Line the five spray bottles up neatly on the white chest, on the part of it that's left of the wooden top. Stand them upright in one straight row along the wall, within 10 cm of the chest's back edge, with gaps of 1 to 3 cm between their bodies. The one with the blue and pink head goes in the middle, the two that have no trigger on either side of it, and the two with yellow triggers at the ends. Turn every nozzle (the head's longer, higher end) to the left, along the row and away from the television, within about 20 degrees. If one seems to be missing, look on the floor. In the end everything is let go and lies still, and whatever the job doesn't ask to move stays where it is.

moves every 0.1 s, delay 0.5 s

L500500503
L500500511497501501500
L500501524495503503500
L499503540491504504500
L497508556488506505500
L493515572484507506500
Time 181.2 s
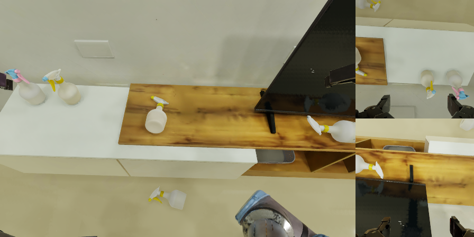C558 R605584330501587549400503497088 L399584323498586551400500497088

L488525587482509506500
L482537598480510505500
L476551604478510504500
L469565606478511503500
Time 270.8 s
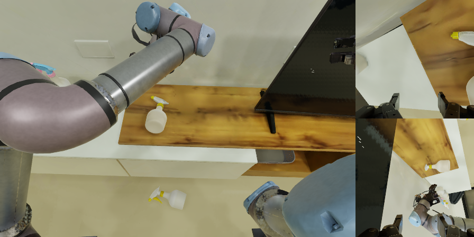C558 R595571344427549547446501416055 L467648381447580474582541460062

L517511499501496497500
L508505499
L504502499
L502501499
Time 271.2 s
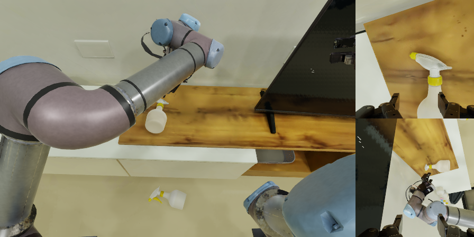C558 R595571344427549547446501416055 L487663380462587470592532478062

hold
hold
hold
hold
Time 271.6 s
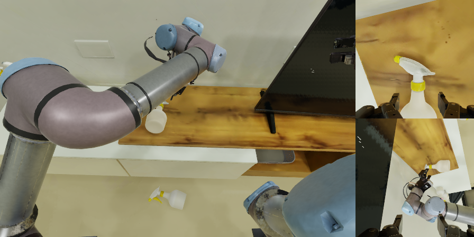C558 R595571344427549547446501416055 L491665380465589469594530481062

L496509498
L488530491
L479550484
L476555481
L479544485
L485529490
L491515495
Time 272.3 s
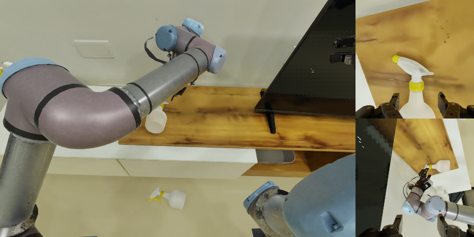C558 R595571344427549547446501416055 L491667380465588469594530482062

L495506498
L497502500
hold
hold
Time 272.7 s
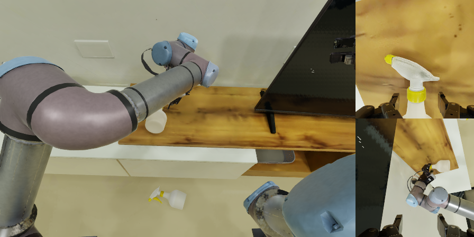C558 R595571344427549547446501416055 L487679375465588469594530481062

hold
hold
hold
hold
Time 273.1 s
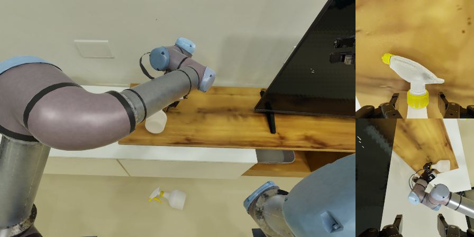C558 R595571344427549547446501416055 L486681375465589469594530481062

hold
hold
hold
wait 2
L500501499500500500460
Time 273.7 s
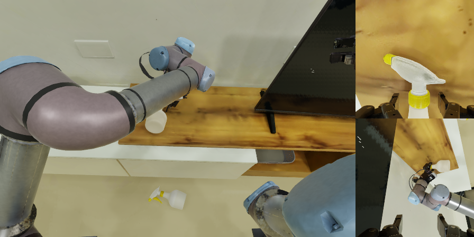C558 R595571344427549547446501416055 L485681375466589469594530482062

L500501499500500500460
L500501499500500500460
hold
L500500500500500500460
L501500500500500500464
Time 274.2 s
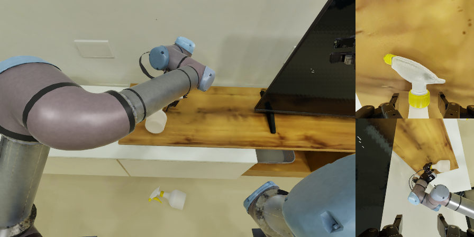C558 R595571344427549547446501416055 L485680375466589469594530482062

L501500500500500500471
L501500500500500500471
L501500500500500500471
hold
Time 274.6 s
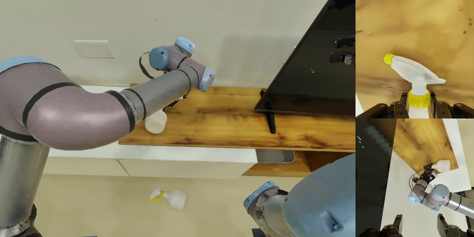C558 R595571344427549547446501416055 L485681375465589469594530482033

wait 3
L499478500
L499456501
L495452504507502496490
L491453508515504493490
L487463511521506490490
L484471513526507489490
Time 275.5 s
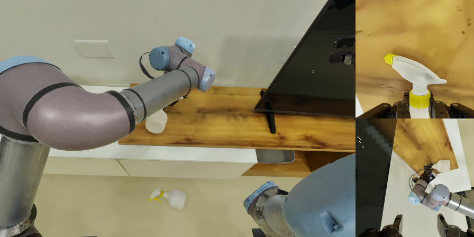C558 R595571344427549547446501416055 L486680375466589469594530482029

L482475514528507488490
L482477515529507487490
L482477515530507487490
L481477515530507487490
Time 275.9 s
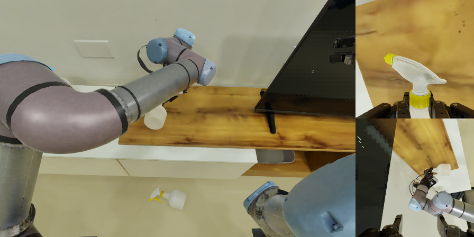C558 R595571344427549547446501416055 L485670376468592476594528482029

L481477515530507487490
L480477514530507487490
L480477514530507487490
L480477514530507487490
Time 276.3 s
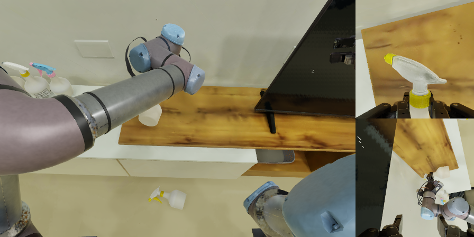C558 R595571344427549547446501416055 L481664380477597500596522482029

L480476514530507487490
L480476514530507487490
L480476514531507487490
L480475514531507487490
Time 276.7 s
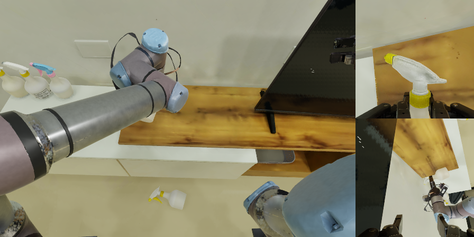C558 R595571344427549547446501416055 L477659383489596525597516481029

L479475514531507487490
L479475513530507487490
L479475513530507487490
L479476512530507487490
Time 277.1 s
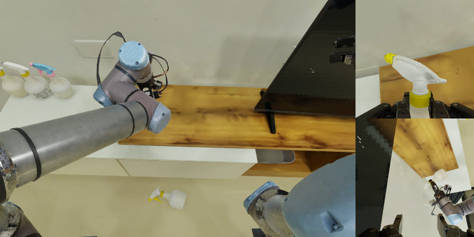C558 R595571344427549547446501416055 L473654387501587548597511478029

L479477512530507487490
L479476512530507487490
L484482508523505490490
L488488505516503494490
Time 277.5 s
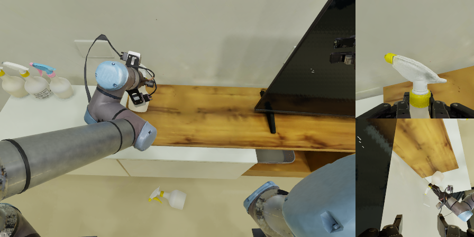C558 R595571344427549547446501416055 L469649390512574566597506475029

L492493502509502497490
L495497501504501499490
L497499500
L497500500
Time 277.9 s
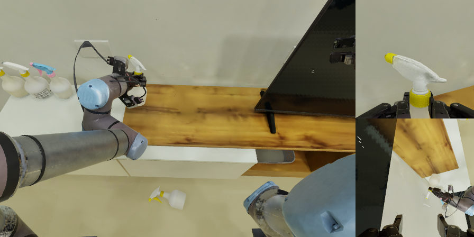C558 R595571344427549547446501416055 L464643394525550583595502470029

L498500500
hold
hold
hold
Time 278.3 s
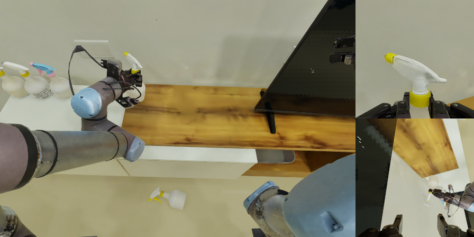C558 R595571344427549547446501416055 L463641395528543586595502468029

hold
hold
hold
hold
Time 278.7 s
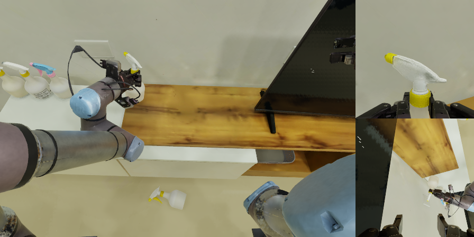C558 R595571344427549547446501416055 L462641395528543586595502468029

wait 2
L487501507502496499490
L450504523507487499490
L397510539513474499490
L403511536512476499490
L362516537516466499490
L391514525512474500490
L362518519514467500490
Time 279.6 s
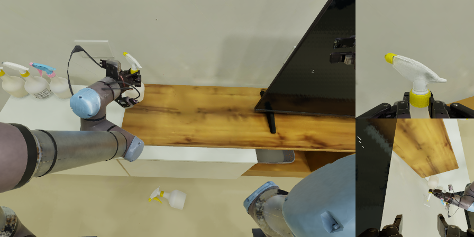C558 R595571344427549547446501416055 L461641395526543586595502470029

L393515511511475500490
L379518503512472500490
L394517497510475500490
L420514495508481500490
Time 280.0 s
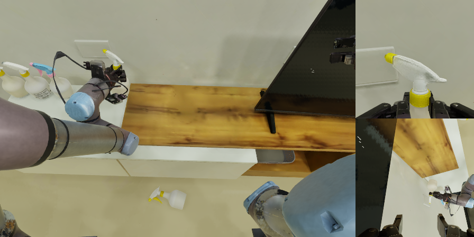C558 R595571344427549547446501416055 L438643404509534594599503490029

L447510495505488500490
L471506496503493500490
L485504498501497500490
L493503499
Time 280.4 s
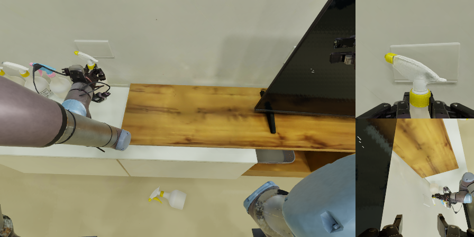C558 R595571344427549547446501416055 L406647407483523596599503516029

L496502500
L498502500
hold
hold
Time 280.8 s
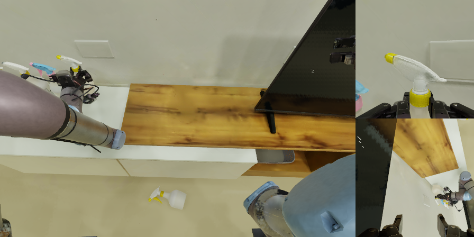C558 R595571344427549547446501416055 L394649406474518595596502526029

hold
hold
hold
L501505500
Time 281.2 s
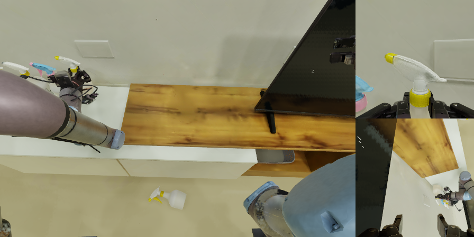C558 R595571344427549547446501416055 L392649406473518595596502527029

L501516499501501499490
L500521499
L500519499
L499513499
L499508499
L499505500
L500505500
L500505500
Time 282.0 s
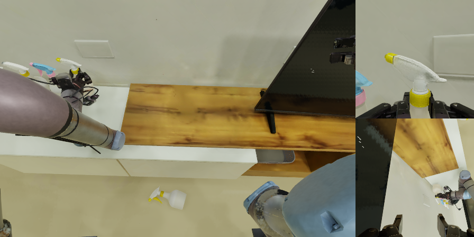C558 R595571344427549547446501416055 L393653406474518595597501526029

L500505500
L500505500
L500505500
L500505499499501500522
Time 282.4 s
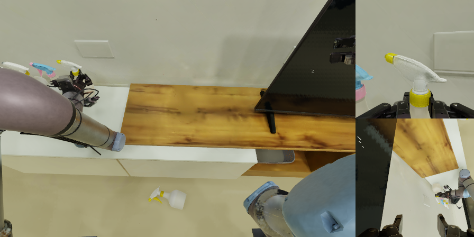C558 R595571344427549547446501416055 L393654406474517595597500526029

L500504499499501500522
L500504499499501500522
L500504499499500500522
L499503500499500500519
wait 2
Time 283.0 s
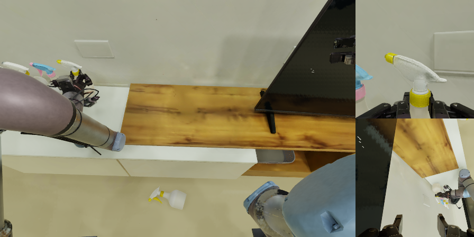C558 R595571344427549547446501416055 L393654406475517595597500526029

hold
hold
hold
hold
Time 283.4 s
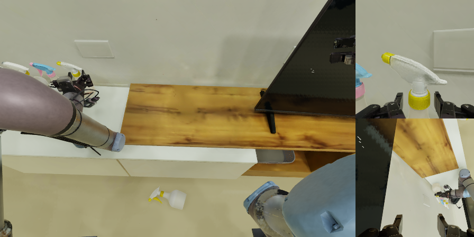C558 R595571344427549547446501416055 L393655406475518595597500525051

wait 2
L502498494
L503497488
L505496483
L507495479
L507495478
L507495477
L507494476
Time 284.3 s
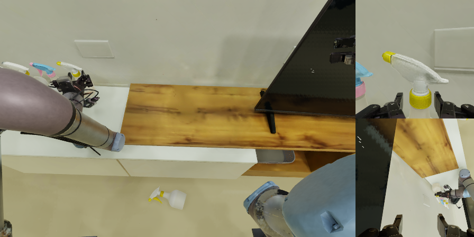C558 R595571344427549547446501416055 L392655405475518595597501526051

L507494476501500501500
L505495481
L505495481
L505496481
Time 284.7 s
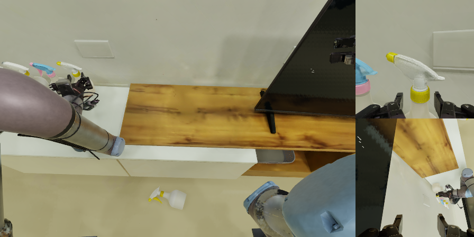C558 R595571344427549547446501416055 L394654401475518595597501526051

L506495479
L506495478
L507495477
L507495476
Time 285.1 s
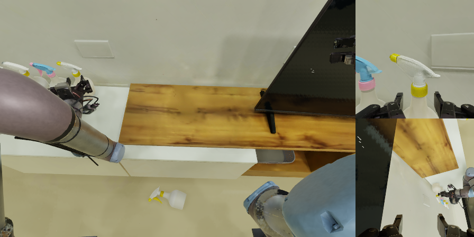C558 R595571344427549547446501416055 L395653395475518595597501526051

L507495476
L507494476
L505495481
L514485481501499494500
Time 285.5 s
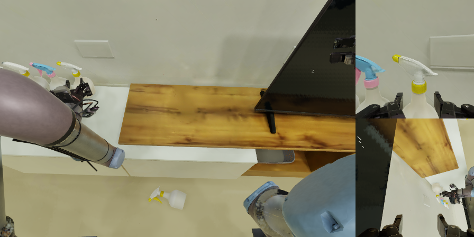C558 R595571344427549547446501416055 L396652391475517595597501526051

L523476480502498488500
L531466478503496482500
L537461476503495478500
L540457475503494476500
